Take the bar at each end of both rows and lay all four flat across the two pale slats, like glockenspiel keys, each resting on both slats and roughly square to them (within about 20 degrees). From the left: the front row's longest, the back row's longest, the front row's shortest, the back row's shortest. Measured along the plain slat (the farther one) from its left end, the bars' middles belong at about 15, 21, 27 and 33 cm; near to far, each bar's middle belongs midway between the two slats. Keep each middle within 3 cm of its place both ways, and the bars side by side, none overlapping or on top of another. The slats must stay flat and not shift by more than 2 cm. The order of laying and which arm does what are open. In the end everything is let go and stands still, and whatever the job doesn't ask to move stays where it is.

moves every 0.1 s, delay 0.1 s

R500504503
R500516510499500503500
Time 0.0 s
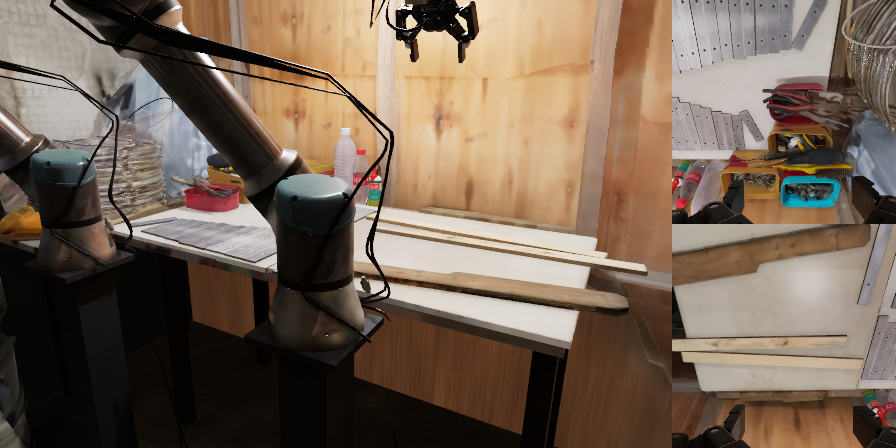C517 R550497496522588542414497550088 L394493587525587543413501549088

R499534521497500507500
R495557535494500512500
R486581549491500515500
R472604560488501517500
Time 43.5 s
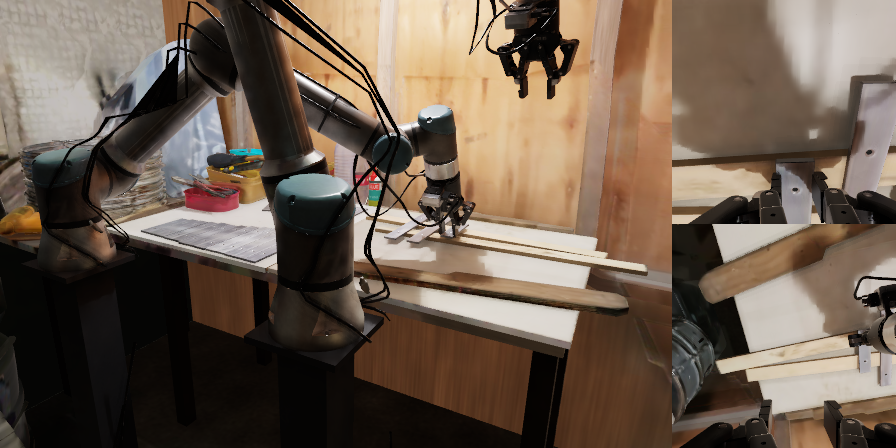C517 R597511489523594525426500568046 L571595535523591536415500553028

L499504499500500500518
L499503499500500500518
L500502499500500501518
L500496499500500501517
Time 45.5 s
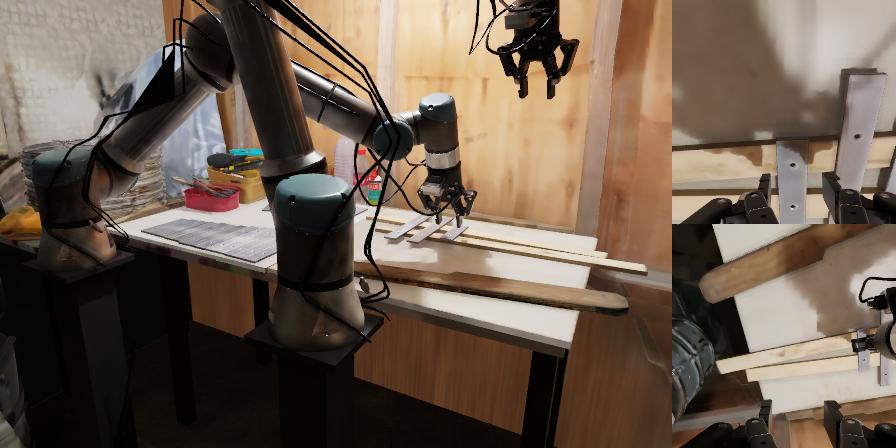C517 R597511489523594525426500568046 L571588535522591536415500553046

hold
L494501512
L477501544499496500500
L449500591499492501500
L411499641498487502500
L420499624498489502500
L436499593498492501500
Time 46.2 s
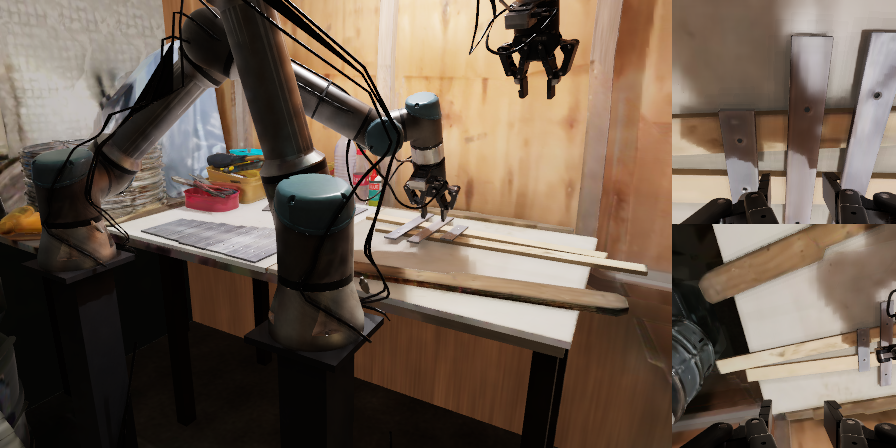C517 R597511489523594525426500568046 L561588554520591536413499549046

L409499611498489501500
L428500584498492501500
L382500618498487501500
L403500592498490501500
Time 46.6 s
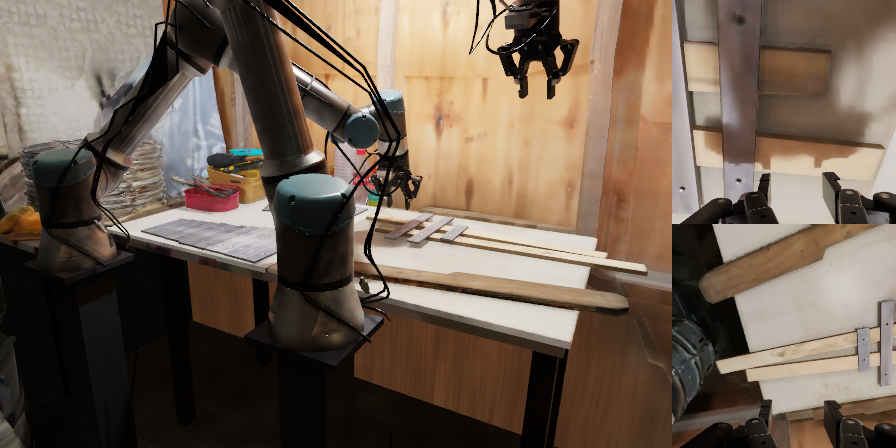C517 R597511489523594525426500568046 L542588579516592536409499541046

L424500569499492501500
L388501584498489501500
L410501564498492500500
L363502583497488500500
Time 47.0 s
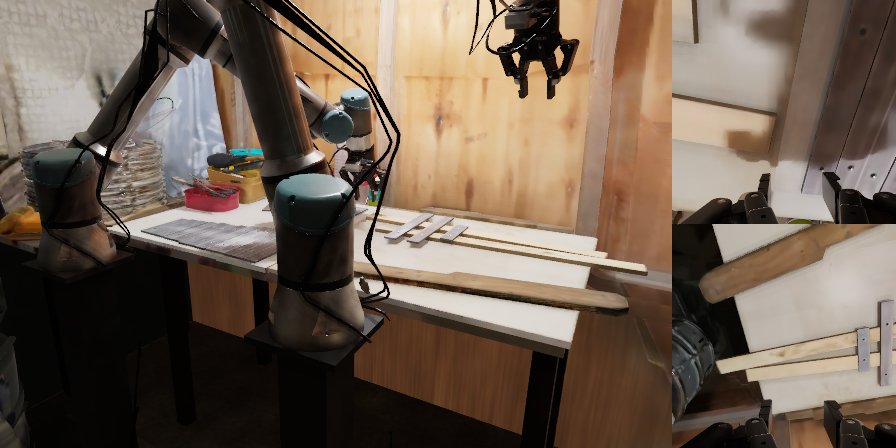C517 R597511489523594525426500568046 L519588600512593536406499534046

L389502563498490500500
L357503568498488500500
L390502549498490500500
L371503547498489500500
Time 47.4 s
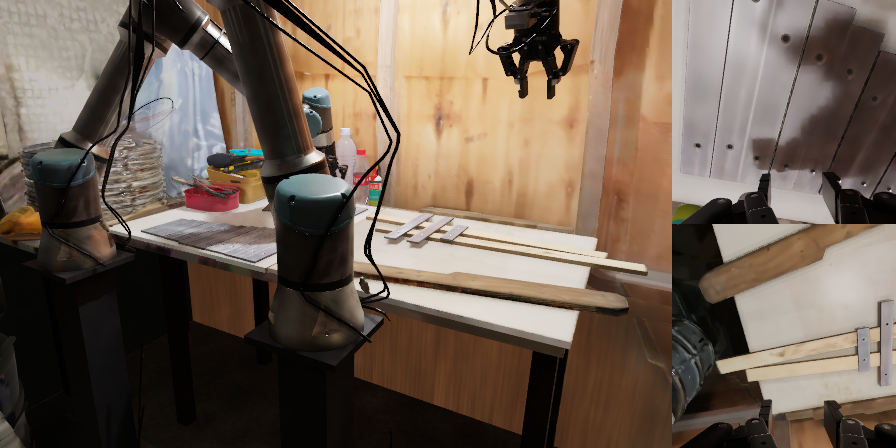C517 R597511489523594525426500568046 L490588618509593535403500525046

L404503532499492500500
L399503528499492500500
L416503520499493500500
L438502514499495500500
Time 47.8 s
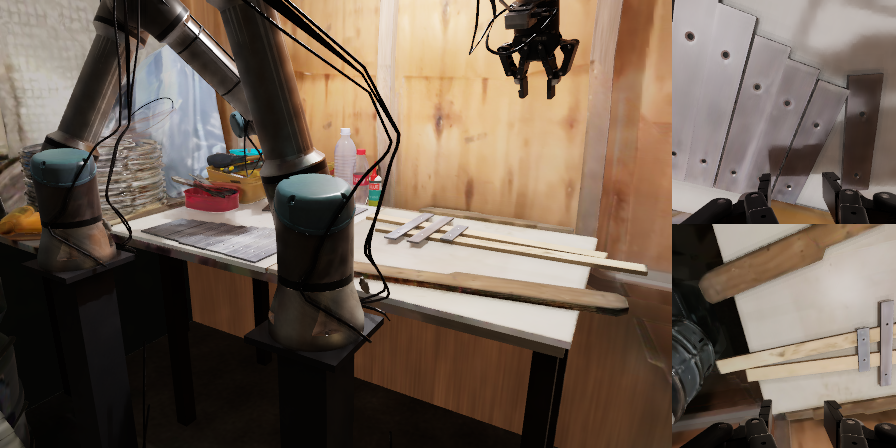C517 R597511489523594525426500568046 L464589627506594534402500518046

L459501508499496500500
L477501504
L488501502
L494501501
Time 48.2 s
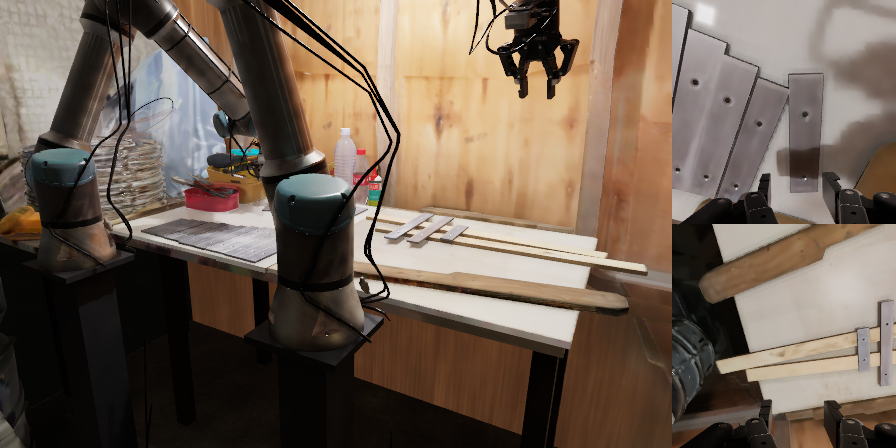C517 R597511489523594525426500568046 L453589630505594534401500514046

L497501500
hold
hold
hold
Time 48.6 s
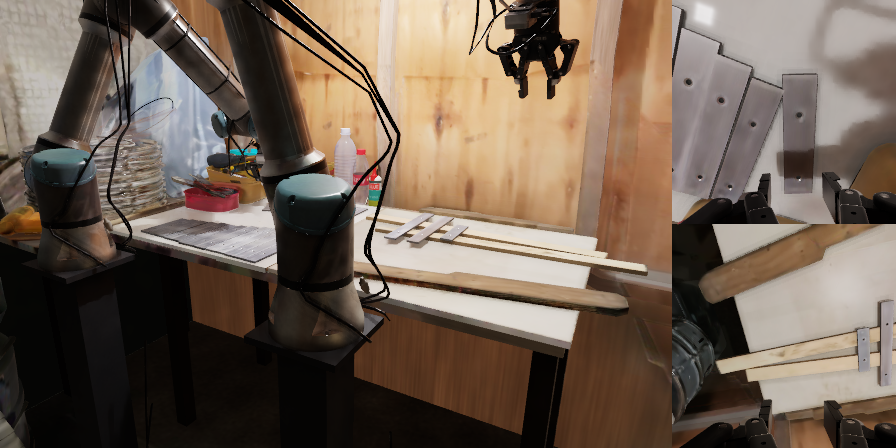C517 R597511489523594525426500568046 L451589630505594534401500514046

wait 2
L499504497500500500493
L497509493500500500493
L495513490500500500493
L495514490
L496516491
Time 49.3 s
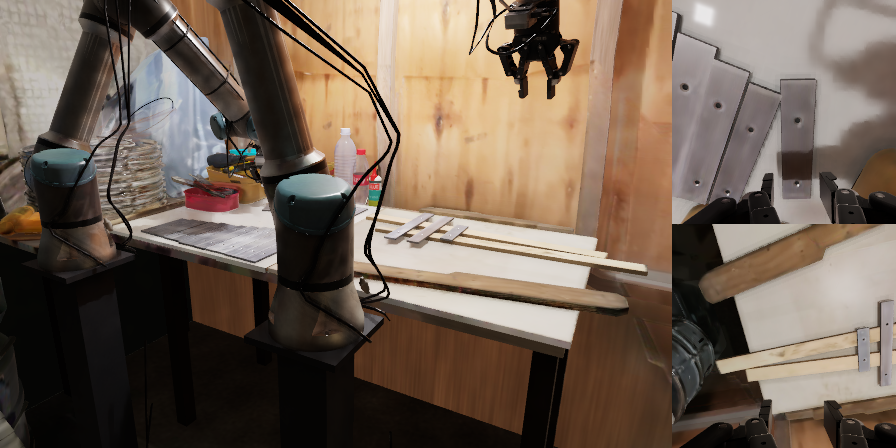C517 R597511489523594525426500568046 L451591629505594534401500514041

L497518493
L498519495
L499519497
L499516498
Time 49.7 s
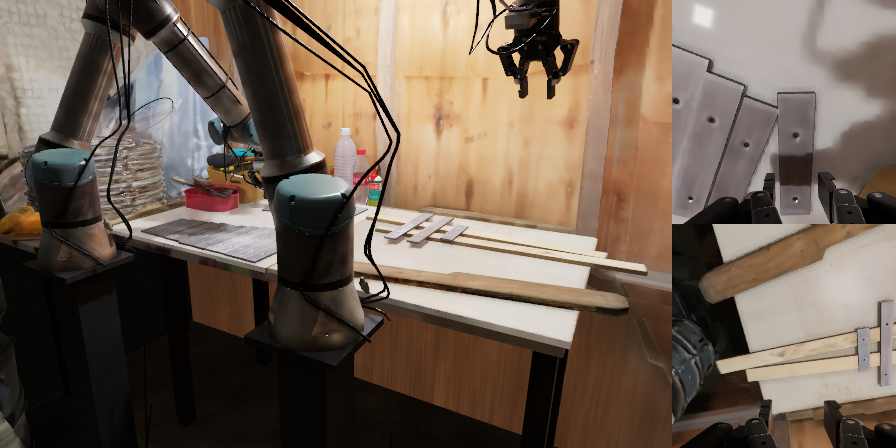C517 R597511489523594525426500568046 L450594627505594534401500514039

L499514499
L500511499
L500509499
L500507499
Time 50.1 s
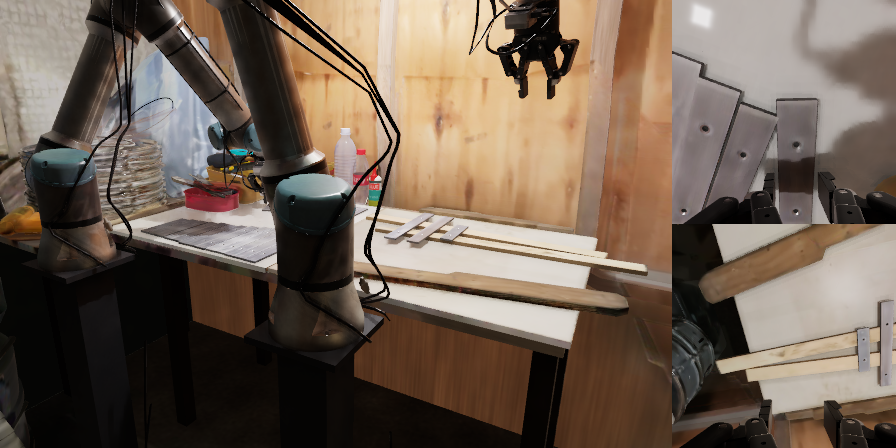C517 R597511489523594525426500568046 L450597627505594534401500514039

L500505499
L500504499500500501461
L500503500500500501461
L500503500500500500461
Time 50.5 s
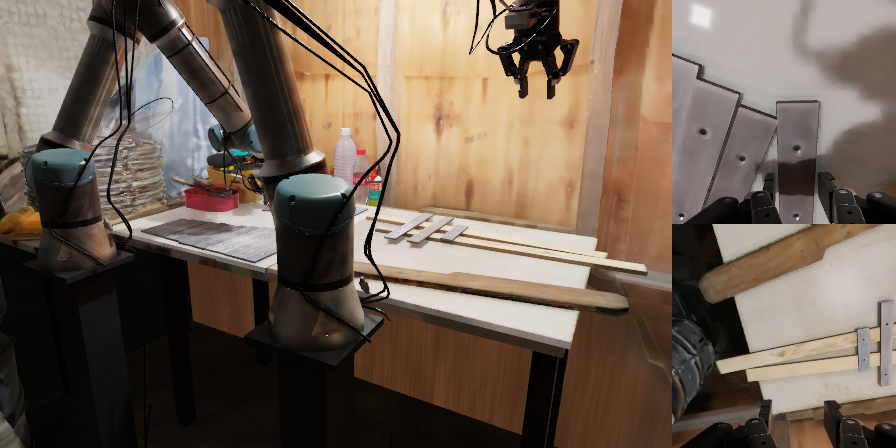C517 R597511489523594525426500568046 L450598627505594534401500514039

hold
L500501500500501500472
L500501500500501500472
L499501499500500500472
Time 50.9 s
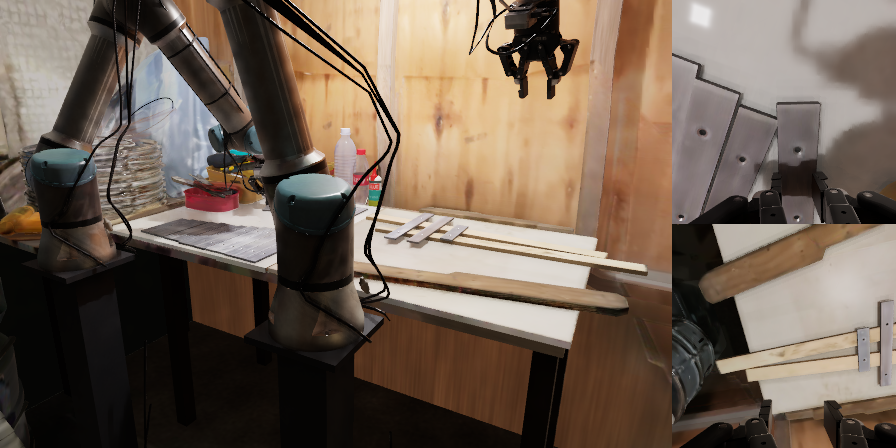C517 R597511489523594525426500568046 L450599627505594534401500514028

hold
L499496498
L499491498
L499490494
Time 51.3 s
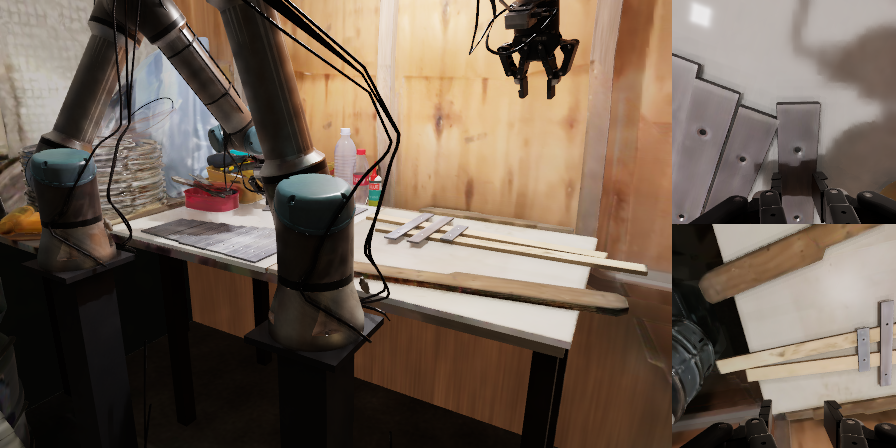C517 R597511489523594525426500568046 L450599627505594534401500514028

L499489491
L500490489
L500492488
L500493488
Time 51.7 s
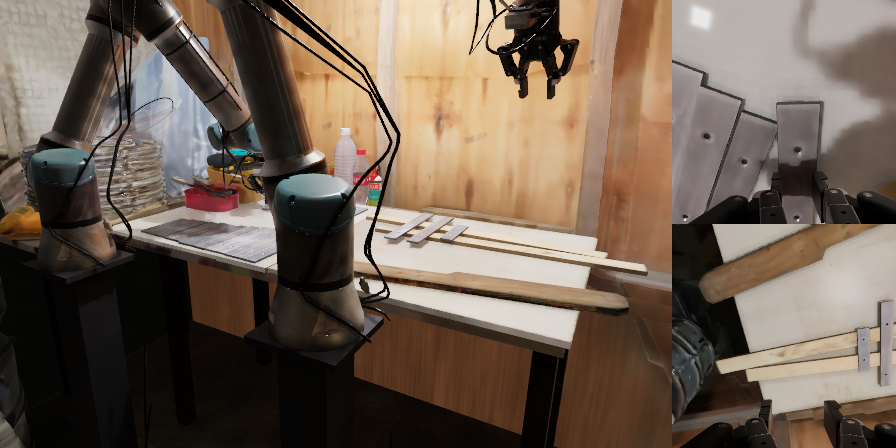C517 R597511489523594525426500568046 L450597625504594534401500514028

L500494489
L500495491
L500491490
L500487489
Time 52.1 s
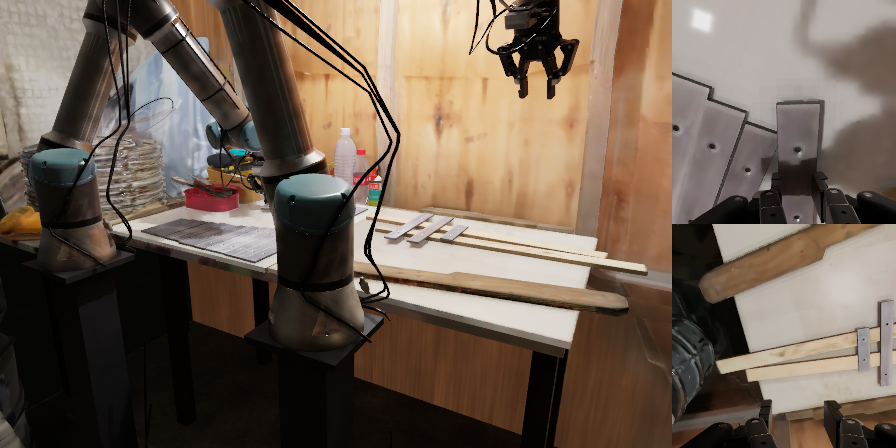C517 R597511489523594525426500568046 L450596622504594534401500514028

L500483487
L500483488
L500486491
L500490494
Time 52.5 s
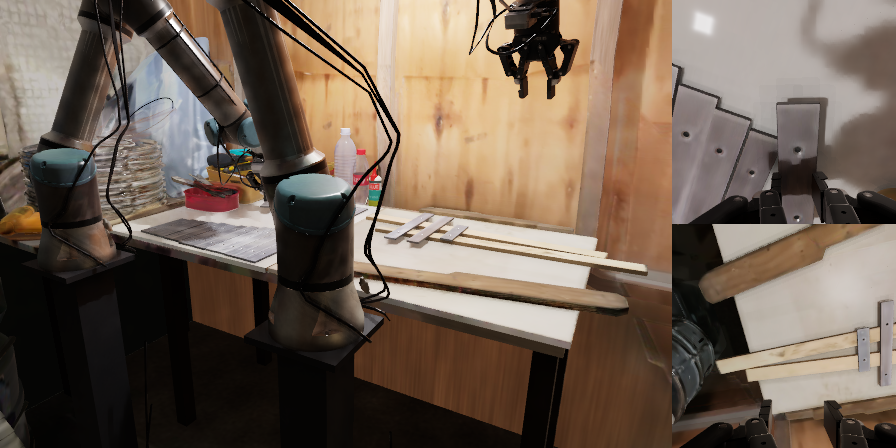C517 R597511489523594525426500568046 L450594619504594534401500514028

L500493497
L500495499
L500496500
L500498500
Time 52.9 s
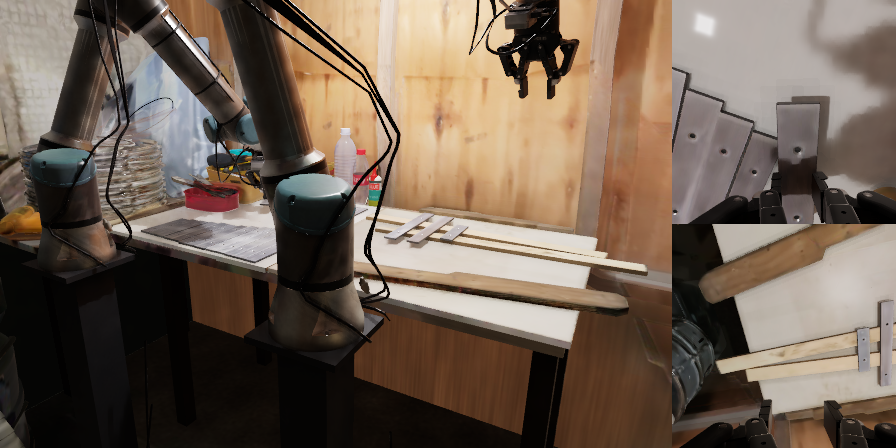C517 R597511489523594525426500568046 L450592618505594534401500514028

hold
hold
L504501501
L518500502500502500490
L539499502500503500490
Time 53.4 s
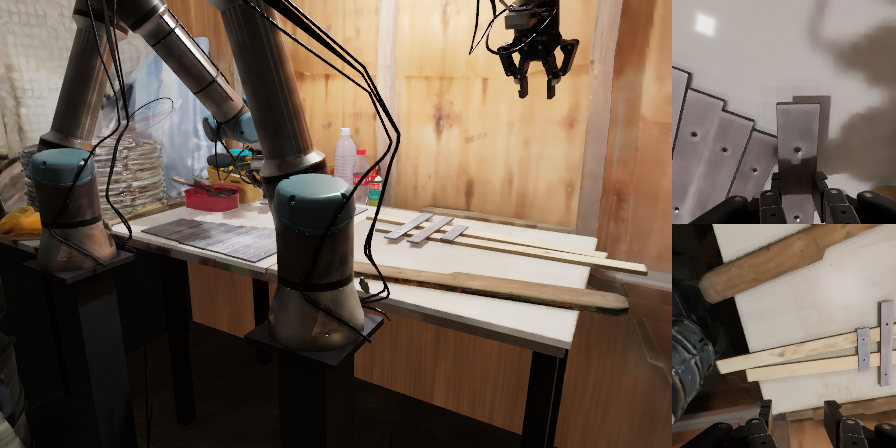C517 R597511489523594525426500568046 L450591618505594534401500514028

L564498501500505500490
L591497497500507501490
L616496492499508501490
L638496483499510501490
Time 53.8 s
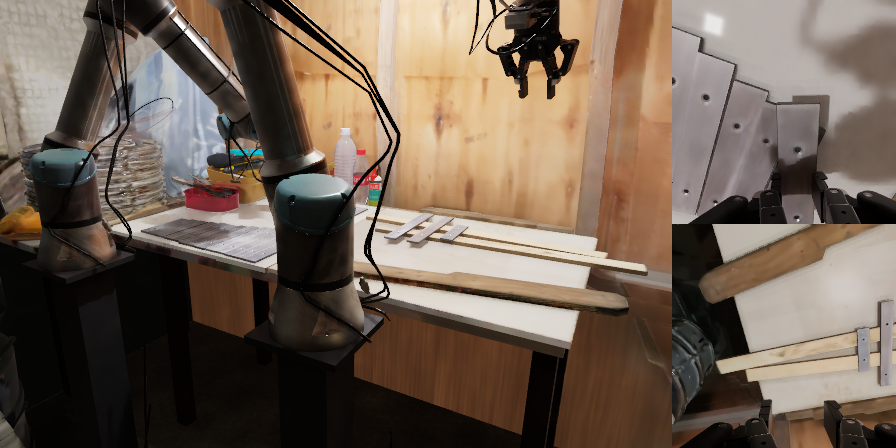C517 R597511489523594525426500568046 L463590618506594534401500517028

L612497484499508500490
L624498474500509500490
L635499461500510500490
L609500466500508500490
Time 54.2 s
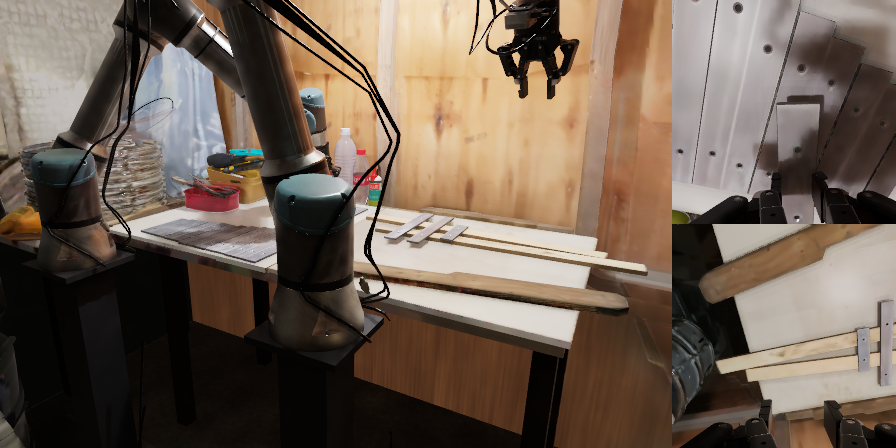C517 R597511489523594525426500568046 L493589614508594533403500525028

L624500452500509500490
L633501438500510500490
L607502447500508500490
L617503431500510501490
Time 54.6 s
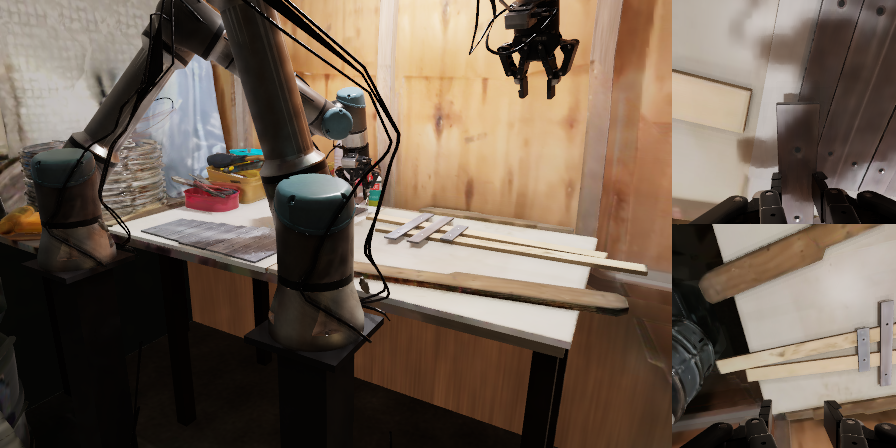C517 R597511489523594525426500568046 L523588604511594532405500532028

L621504417500510501490
L596504431500508501490
L600505416500509500490
L598506406500510500490
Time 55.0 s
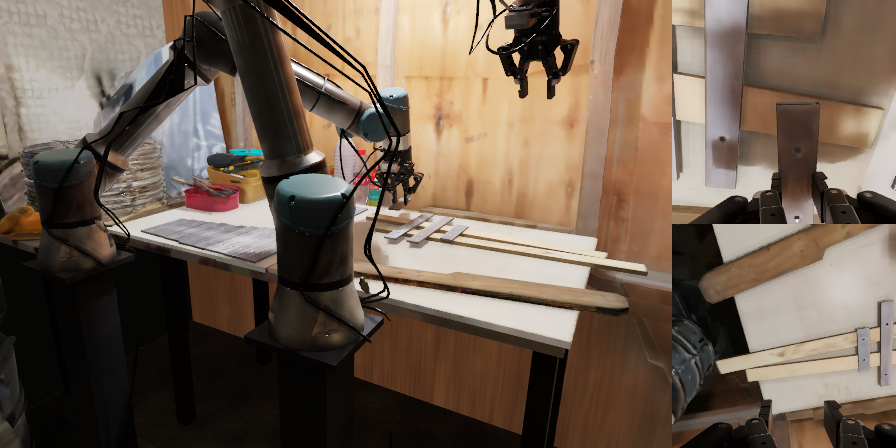C517 R597511489523594525426500568046 L550588587513594531408500539028

L576506423500508500490
L576507414500508500490
L571508411500508500490
L568508406500508500490
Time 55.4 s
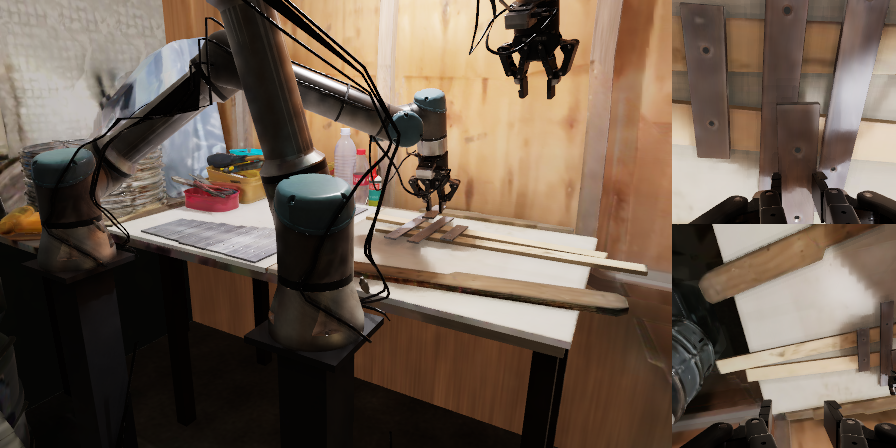C517 R597511489523594525426500568046 L570589567516594530411500546028

L561508409500508500490
L549508420500507501490
L534507439500505501490
L521506460500504501490
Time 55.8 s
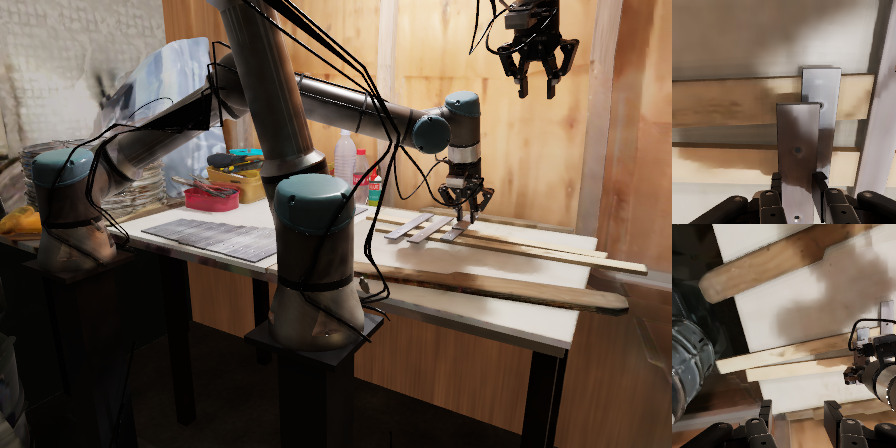C517 R597511489523594525426500568046 L585590545518594529414500551028

L512505477
L506505488
L503504495
L501504498
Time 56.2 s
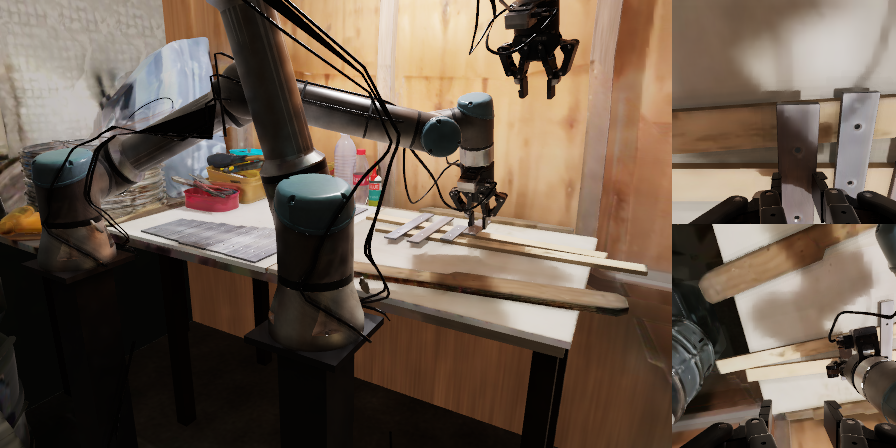C517 R597511489523594525426500568046 L589590538518594529415500553028

L500504499
L500504499
L500503500
hold
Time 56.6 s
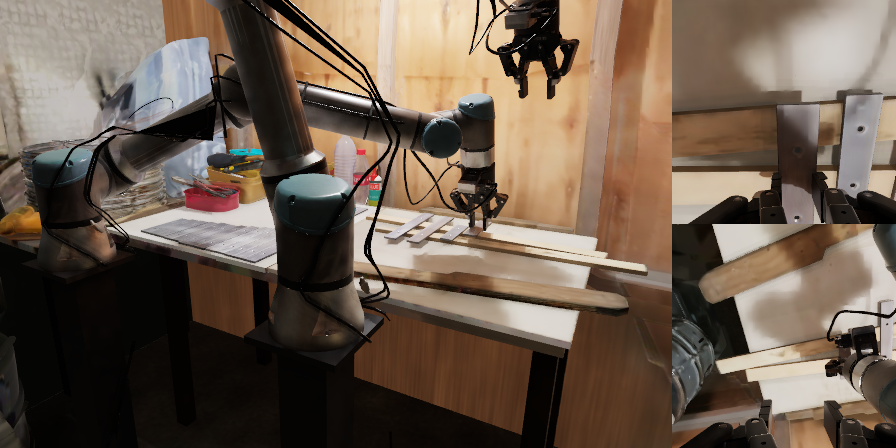C517 R597511489523594525426500568046 L589591537518594529416500554028

hold
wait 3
L500504500
L500508500
L500511500
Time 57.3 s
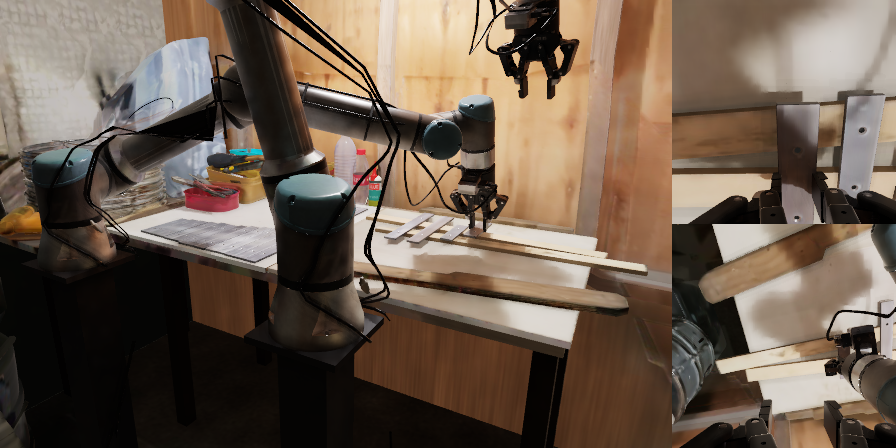C517 R597511489523594525426500568046 L590592537518594529416500554028

L499513500
L499513500
L499511500
L499508500
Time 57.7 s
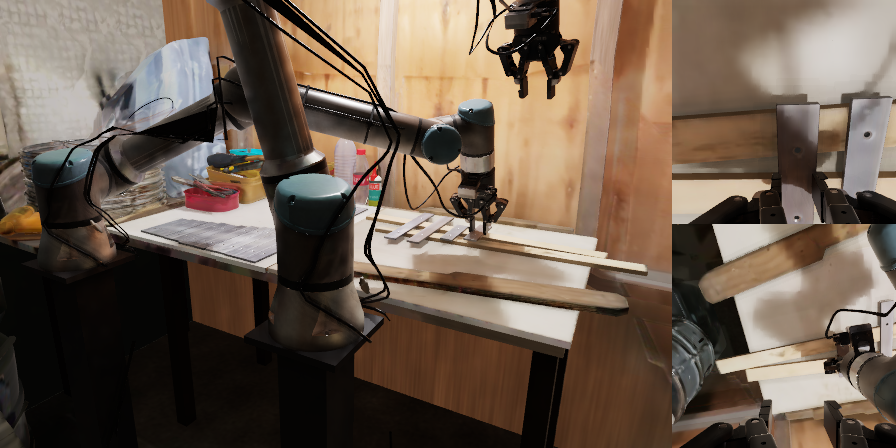C517 R597511489523594525426500568046 L590594537518594529416500554028

L499506500500499500518
L499503500500499500518
L499502500500499500518
L499501500500500500518
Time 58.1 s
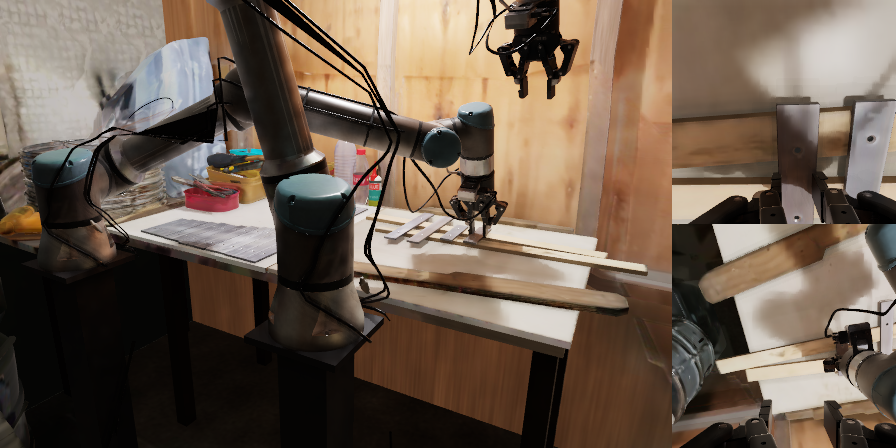C517 R597511489523594525426500568046 L590595537518594529415500553029

L500495500500500500517
L500488500
L500482500
L501476500
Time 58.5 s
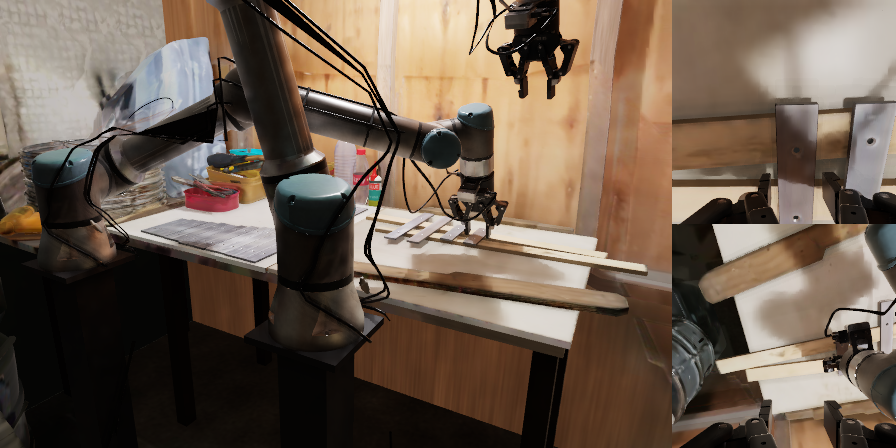C517 R597511489523594525426500568046 L589596537518594529415500553046

L501471500
L501476500
L501481500
L501487500
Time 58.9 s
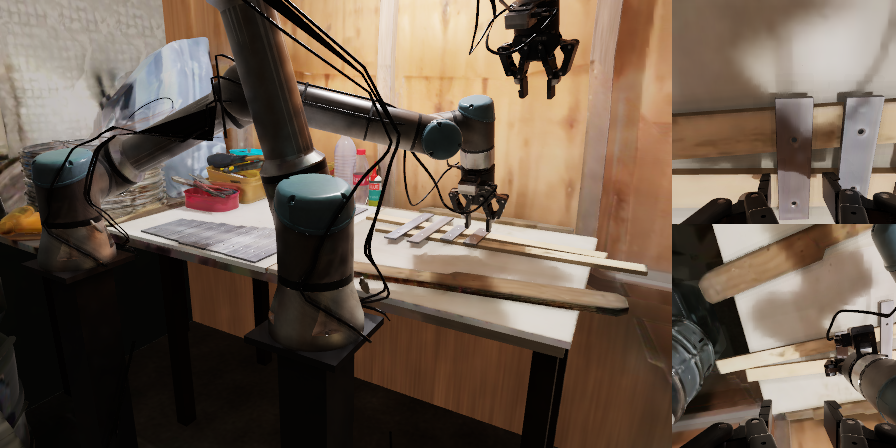C517 R597511489523594525426500568046 L589591537518594529415499553046

L501490500
L501492500
L501493500
L501494500
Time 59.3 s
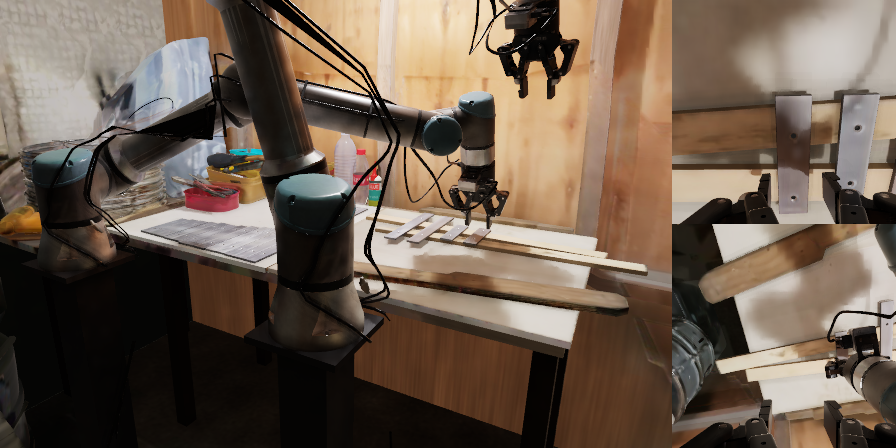C517 R597511489523594525426500568046 L589590537518594529415500553046

L501496500
L501498500
hold
hold
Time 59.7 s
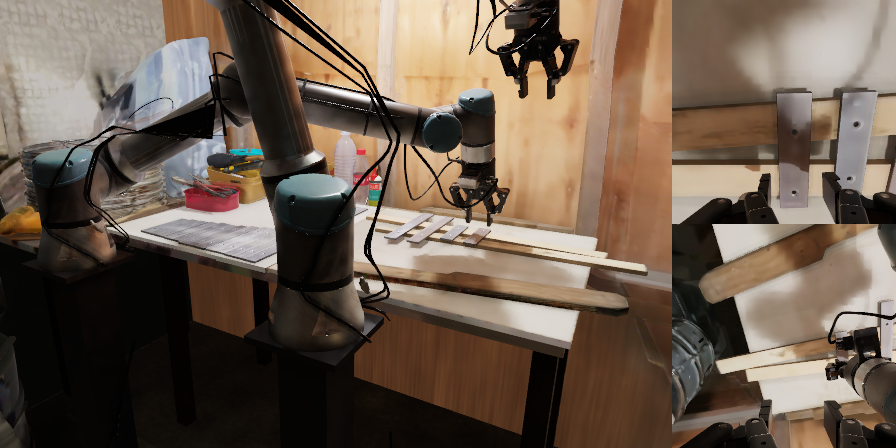C517 R597511489523594525426500568046 L589588537518594529415500553046

hold
hold
L499502500
L499502500
L499502500
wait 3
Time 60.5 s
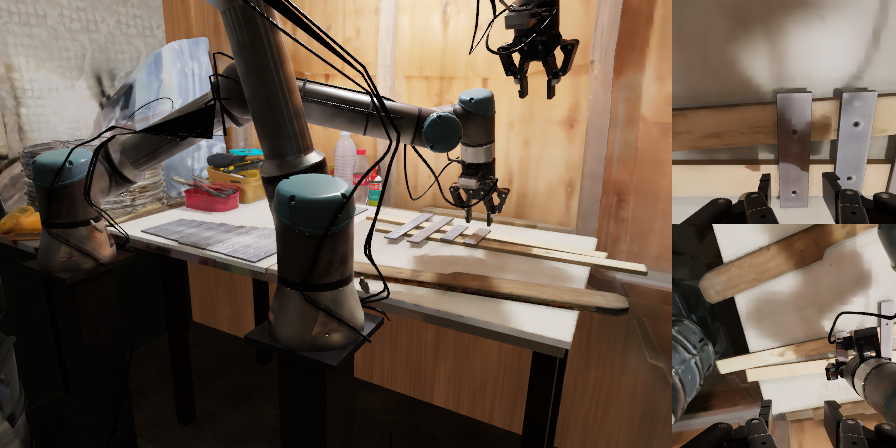C517 R597511489523594525426500568046 L589588537518594529415500553046

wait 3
L497494501
L488482502
L474465504
L457447506
L440435508
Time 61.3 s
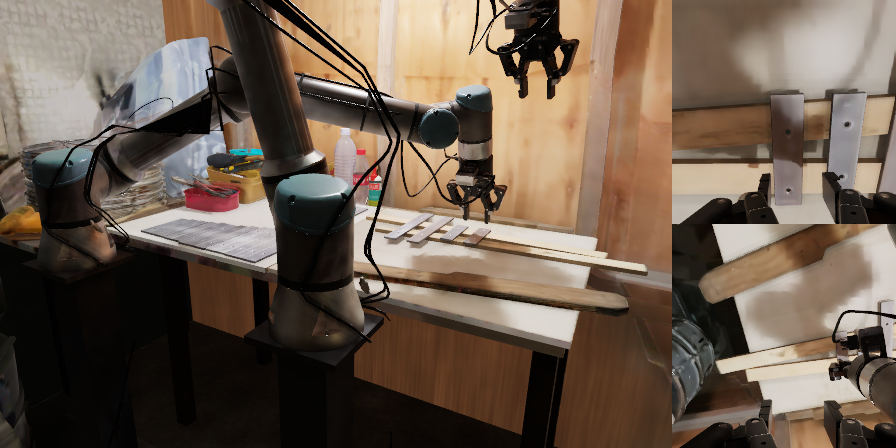C517 R597511489523594525426500568046 L587585538518594529415500553046

L427430509
L420432509
L422441509
L436455507
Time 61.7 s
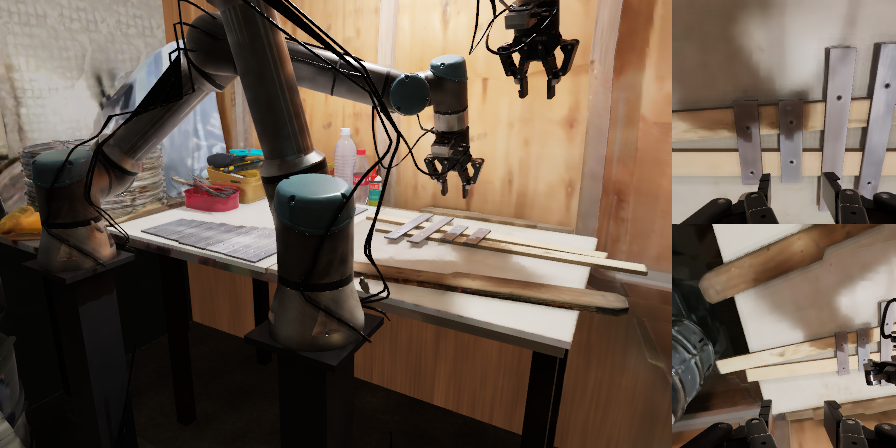C517 R597511489523594525426500568046 L571569539518594529415500553046

L455471505
L473483503
L486491502
L493496501
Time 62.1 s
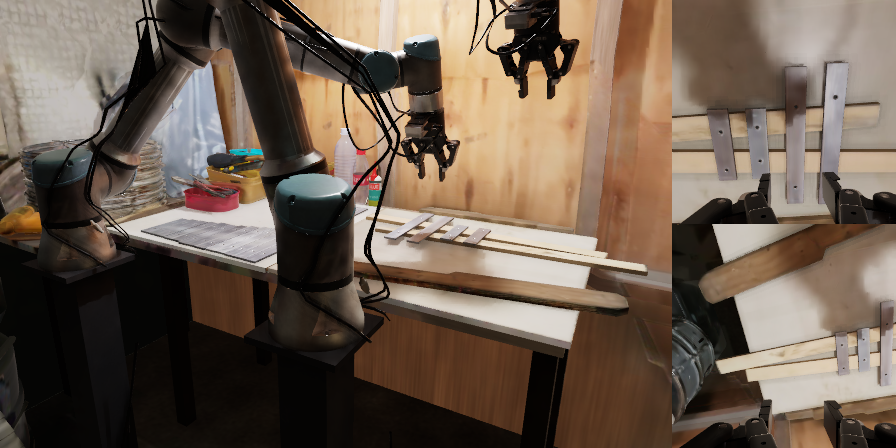C517 R597511489523594525426500568046 L559561541518594529415500553046

L497498501
L498498501
hold
hold
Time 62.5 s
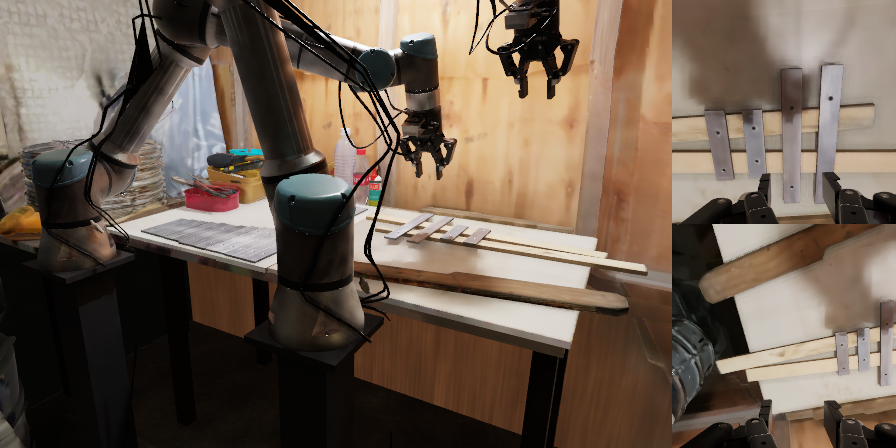C517 R597511489523594525426500568046 L558560541518594529415500553046

hold
hold
hold
hold
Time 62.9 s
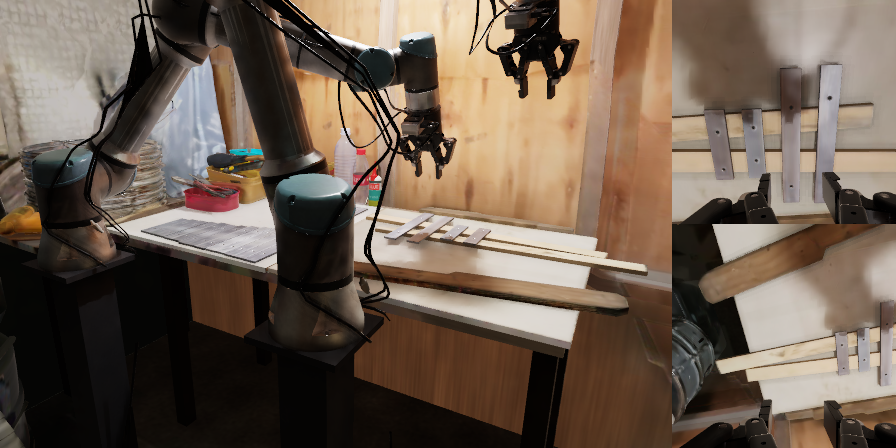C517 R597511489523594525426500568046 L557560541518594529415500553046

hold
hold
hold
hold
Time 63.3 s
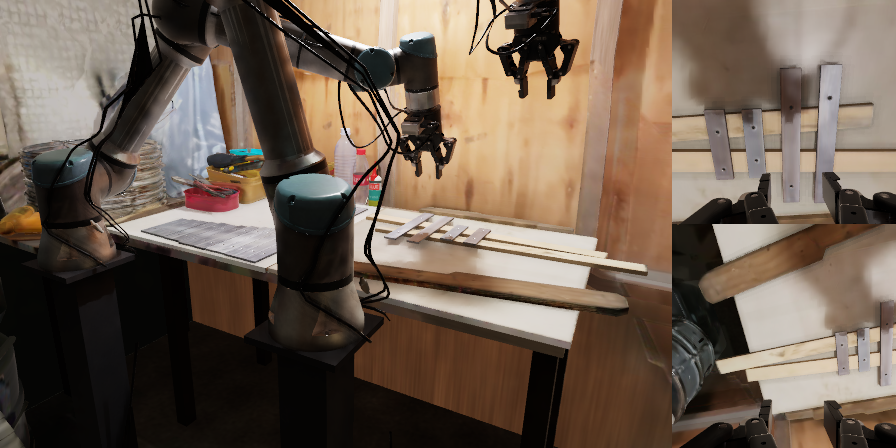C517 R597511489523594525426500568046 L557560541518594529415500553046

hold
hold
hold
hold
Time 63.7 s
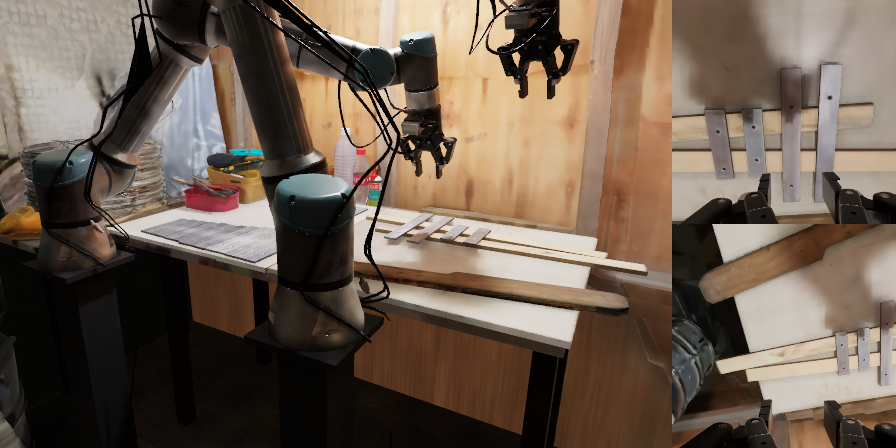C517 R597511489523594525426500568046 L557560541518594529415500553046

done
